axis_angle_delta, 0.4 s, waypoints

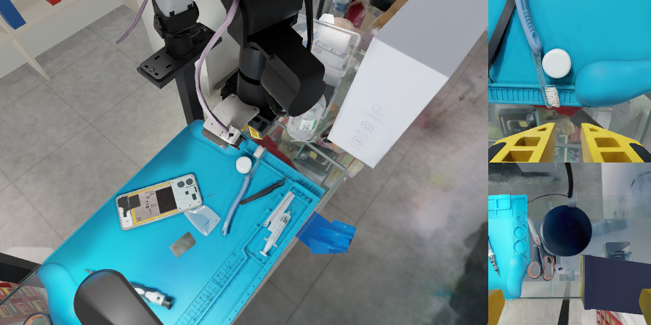R 276 -355 313, 50 0 -86, -1 -100 0, 94. L 304 208 92, 0 -10 -100, -100 -9 1, 17. Camera 493 -36 560, -29 35 -89, 76 65 1

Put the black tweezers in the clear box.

right position: 0.0 0.0 0.0; rotation: 0.27 -0.96 0.04 0.1; gripper: 9.4
left position: 7.8 -5.6 -1.1; rotation: -0.02 -0.04 -1.00 29.6; gripper: 2.3
